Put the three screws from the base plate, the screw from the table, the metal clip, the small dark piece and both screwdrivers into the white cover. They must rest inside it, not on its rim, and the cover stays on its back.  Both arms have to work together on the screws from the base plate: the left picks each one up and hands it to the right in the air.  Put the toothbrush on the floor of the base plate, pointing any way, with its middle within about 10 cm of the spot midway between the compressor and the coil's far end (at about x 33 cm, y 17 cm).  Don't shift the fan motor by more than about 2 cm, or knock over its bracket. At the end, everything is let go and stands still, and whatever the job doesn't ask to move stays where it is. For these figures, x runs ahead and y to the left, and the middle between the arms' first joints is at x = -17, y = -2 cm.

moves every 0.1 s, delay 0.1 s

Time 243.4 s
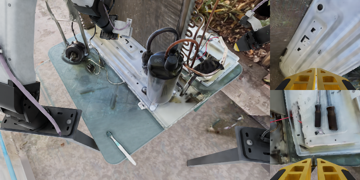C563 R594639365455587522582529550005 L467642394523591534480538410000

R491542499502488488500 L481529526493492509500
R483542492501488488500 L481531524493491509500
R478540487501489487500 L481533523493491509500
R474538484500489487500 L480534521493491509500
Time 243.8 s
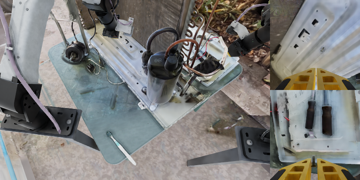C563 R590651367467591525578511562005 L465651404512595527483529406000

R476542482499491490500 L480536518494493507500
R482543482498493492500 L480535515496494506500
R488540482497496494500 L481533512497496504500
R490534484497496495500 L482529507497496504500
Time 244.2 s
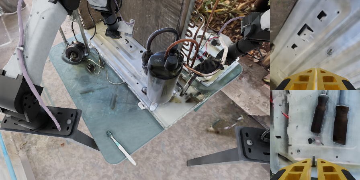C563 R583662365473593525573503568005 L464660410507597525485525404000

R493528489498497497500 L484525504497497503500
R496523492498498498500 L485521501497498502500
R499520494 L485519500497498502500
R499516499 L485517498497498502500
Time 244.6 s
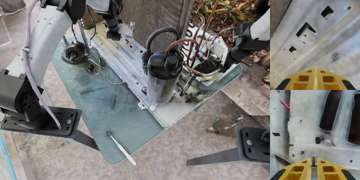C563 R581670360476595522572502570005 L463666413506597525486525404000

R499513503 L485516497497498502500
R499510504 L485515496496498502500
R499508504 L485513496497498502500
R498506503 L485511496497498502500
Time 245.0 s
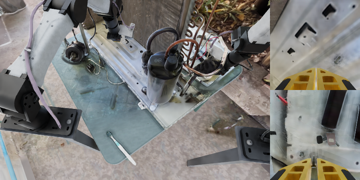C563 R581673360476595522572502570005 L463668414506597524486525404000

R498504503 L486509495497498502500
R498504503 L486509495497498502500
R498504502 L486509495497498502500
R499504503 L486509495497498502500
R499503501500499500516 L487508495497499502500
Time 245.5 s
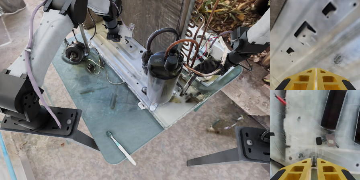C563 R581674361476595522572502570005 L462669414505597524487524404000

R499502501500499500516 L492505497
R499501500500499500508 L497502499
hold
L502499501
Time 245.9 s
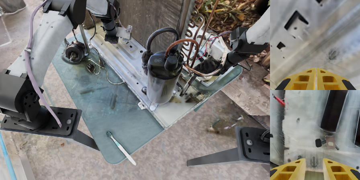C563 R581674361476595522571501570021 L459671412503598522488522403000

L502499501
L501502501
L501507499
L501509499
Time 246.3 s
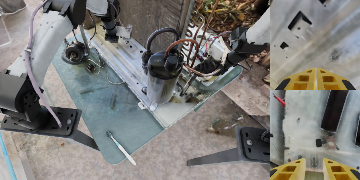C563 R581674361476595522571501571021 L459670414504597523488523403000

L500507498
L500504498
hold
hold
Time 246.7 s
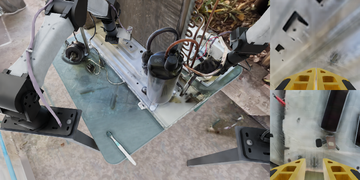C563 R581674361476595522571501571021 L459673413504598522488522403000

hold
L503501499500507500500
L505502498500515500500
L507503497500521500500
L508503496499525500500
L510504495499526499500
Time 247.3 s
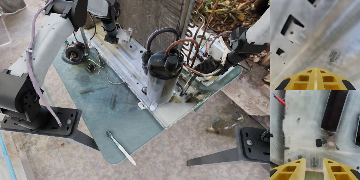C563 R581674361476595522571501571021 L459673413504598521475522406000

L510505495499527498500
L510505494498527498500
L510504494498527498500
L508503496499520498500
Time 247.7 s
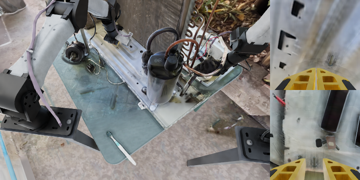C563 R581674361476595522571501571021 L462674412509598518449520417000

L506502498499512498500
L504501498499506497500
L504501498499503497500
L503501497499502497500
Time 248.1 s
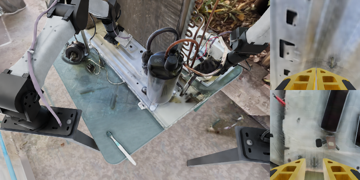C563 R581674361476595522571501571021 L462674412511598517441520422000

L502501496499501497500
L502501496
L500502496
L500502497
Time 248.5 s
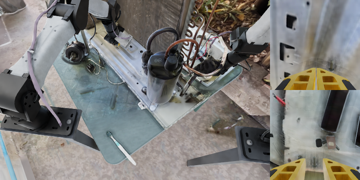C563 R581674361476595522571501571021 L463674412513598516440521422000

L499503497499500500500
L499504497
L498504497
L498506496498500501500
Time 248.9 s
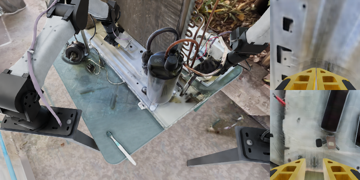C563 R581674361476595522571501571021 L463675411513598516440521422000

L497508494
L498508495
L498505497
L499503498
L499503498
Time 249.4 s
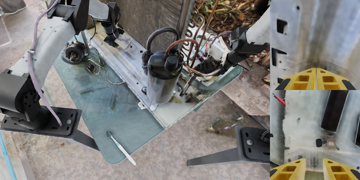C563 R581674361476595522571501571021 L463677410513598515440520422000

L499503498
L499502498
L499502498
L499502499
L499502499
L499502500
L499502500
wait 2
L499502499
L499502499
L499502498
L499502498
L499502498
L499502498
L499502498
hold
L499502498
L499501498
L499501498
L499502498
L498503493
L497504487498500501500
